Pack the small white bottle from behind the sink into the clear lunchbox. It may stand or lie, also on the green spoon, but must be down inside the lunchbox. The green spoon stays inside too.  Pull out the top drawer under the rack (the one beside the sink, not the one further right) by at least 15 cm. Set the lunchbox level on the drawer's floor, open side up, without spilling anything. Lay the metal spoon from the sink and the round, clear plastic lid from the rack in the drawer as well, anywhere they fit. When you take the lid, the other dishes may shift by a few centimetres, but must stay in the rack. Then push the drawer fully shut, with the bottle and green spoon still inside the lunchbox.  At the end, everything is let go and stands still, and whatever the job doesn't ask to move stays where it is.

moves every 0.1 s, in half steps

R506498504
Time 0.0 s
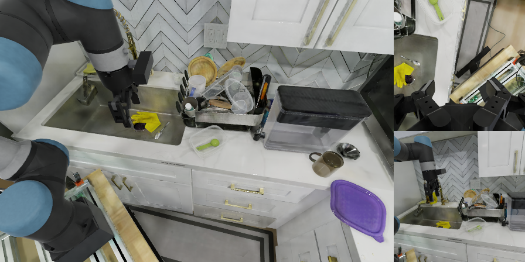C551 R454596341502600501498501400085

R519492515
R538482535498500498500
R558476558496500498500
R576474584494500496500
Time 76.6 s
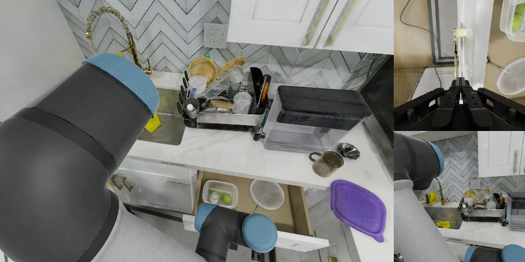C551 R550689277522597510519486597001

R503500514
R503502516502500498499
R505502518
R504502524506498498499
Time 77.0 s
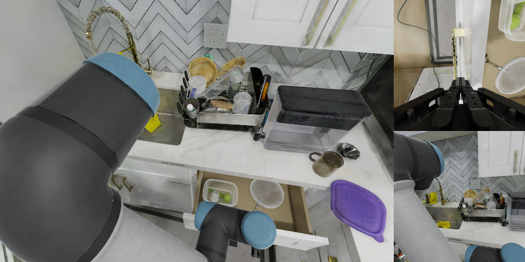C551 R551689280523597511519485597001

R504504526
R504504528508498501499
R504506530508500499499
R505504534510500499499
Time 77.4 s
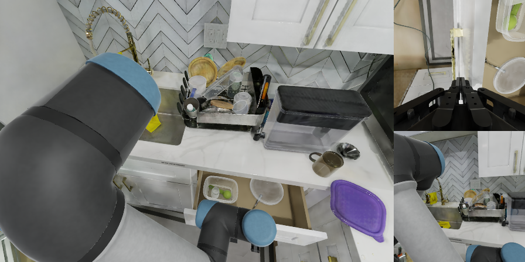C551 R551690284524596515518480596001

R505506536510500499499
R505506538512498501499
R504506530510498501499
R504504530510498501499
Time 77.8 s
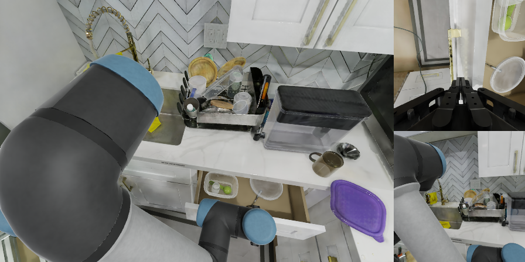C551 R552690290524595521518474595001

R504504532510500501499
R505504538512498501499
R505506538514498501499
R505506538514498499499
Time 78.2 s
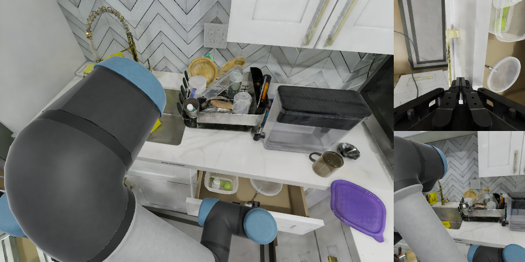C551 R553691295523593529518467593001

R506506533512500499499
R506504533510498501499
R503504534512498501499
R505504538514498501499
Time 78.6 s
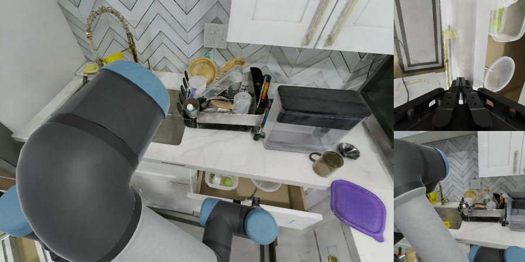C551 R554691300523591535517460590001

R505504538514498501499
R505506538514498501499
R503504534512498501499
R503504536512498501499
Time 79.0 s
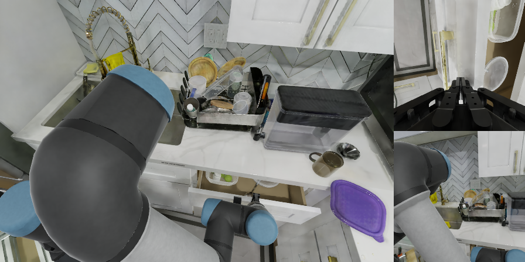C551 R555692306523587543517453587001

R505504536512496501499
R505504540514496499499
R505506538516496501499
R505504538514498501499
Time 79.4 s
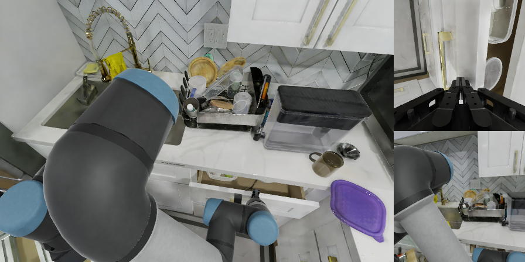C551 R556693312522583551516446583001

R505504534512498501499
R504504532512498501499
R504504530512496501499
R504504530512496501499
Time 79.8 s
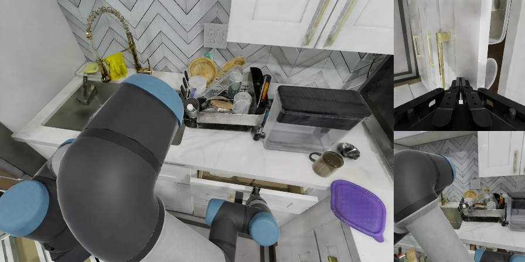C551 R557693317521579557515440578001

R504502528510498501499
R502502526508498501499
R502502524508498501499
R502502522506498500499
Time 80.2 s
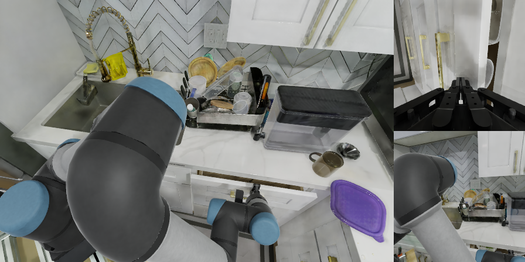C551 R558693321520576561514436575001

R503504520506498500499
R501502518506498500499
R501502516506498500499
R501502516
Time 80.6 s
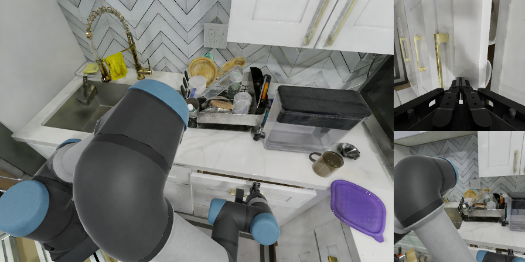C551 R558694323519574564514433573001

R501502514504498500499
R501502514
R501502512504498500499
R501502512
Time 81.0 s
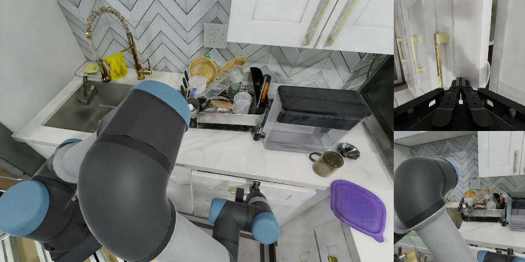C551 R558694325519573566514432572001

R501502510504500500499
R501500510
R501500510504498498499
R501500510
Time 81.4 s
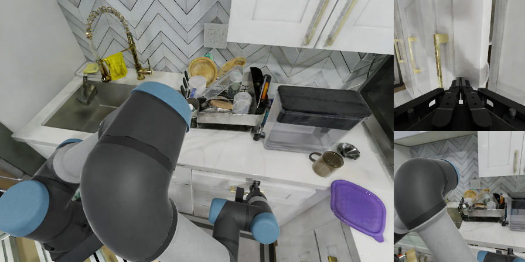C551 R558694326519572567514431571001

R501502510
R499502508502500500499
R501502508
R501500510504500500499
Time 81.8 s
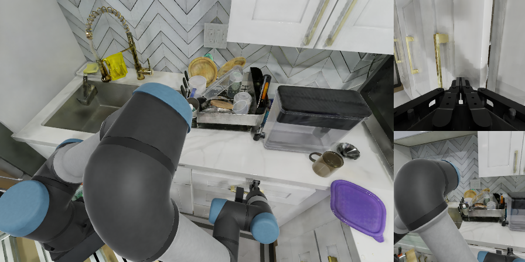C551 R559694327519571568513430570001

R501500510
R499500510
R499502508502498500499
R500502506
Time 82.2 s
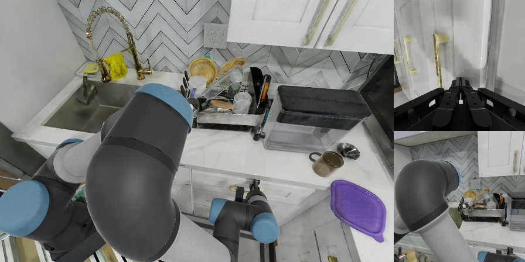C551 R559694328518570569513429569001

R500500506
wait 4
R500500504
hold
R502500504
hold
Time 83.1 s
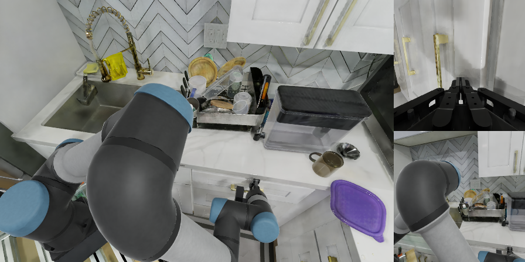C551 R559694329518570569513428569001

hold
R500500502
hold
R500500504
hold
R502500504
hold
R500500500
hold
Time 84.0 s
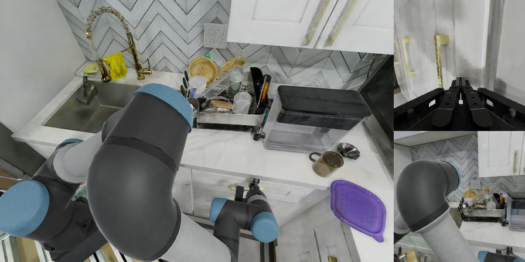C551 R559694329518570569513428569001

R504498502
R500498498
R500498496
R498496496
R498496496
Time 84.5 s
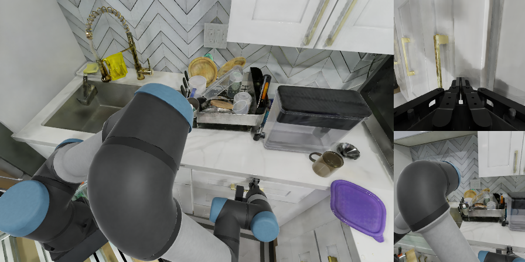C551 R559694329518570569513428569001

R494478473500500500540
R490462451498502500540
R483438433486502501540
R479428430472504500540
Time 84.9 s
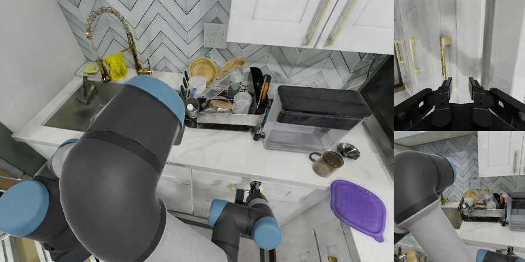C551 R556688322518573566514432572035

R477424434462504501540
R476428440458506501540
R478432446458506501531
R478434450458506501518
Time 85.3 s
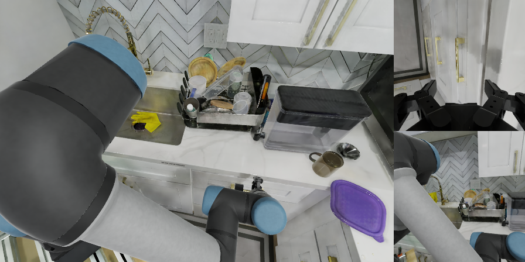C551 R552675311519588545516452586082

R481446458466504499505
R484456467474504500500
R491476481486502501500
R495486492494500502500
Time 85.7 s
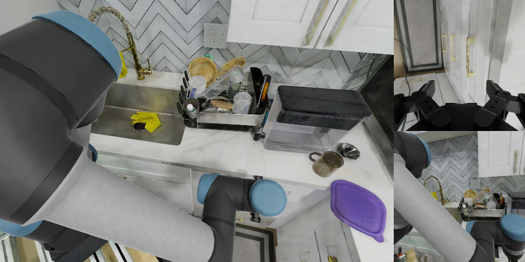C551 R550669307519593531518466592085

R498496498
R498496498
R500496496
R500496496
R500496496
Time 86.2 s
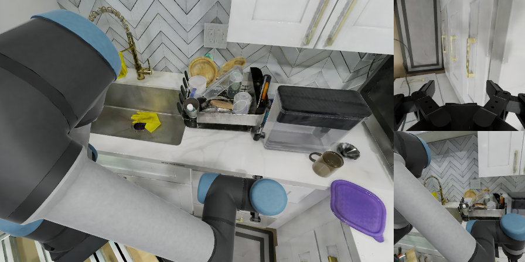C551 R550668307519593531518466592085

R500498496
hold
hold
hold
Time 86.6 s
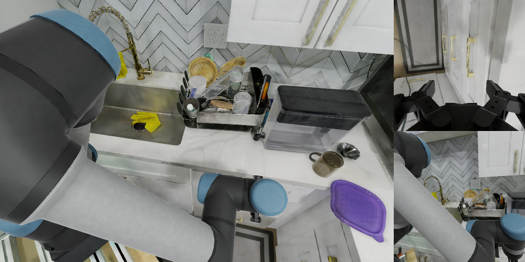C551 R550668306519593531518466592085

hold
hold
hold
hold
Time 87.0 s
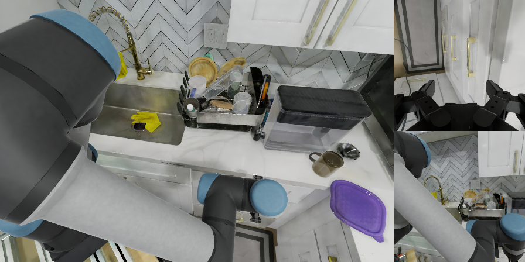C551 R550668306519593531518466592085

hold
hold
hold
hold
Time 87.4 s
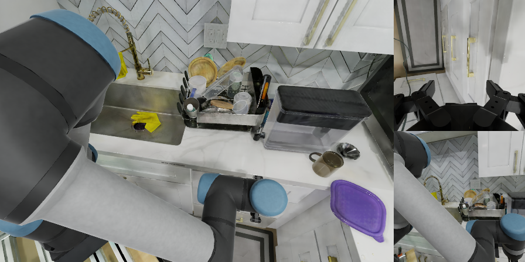C551 R550668306519593531518466592085

done
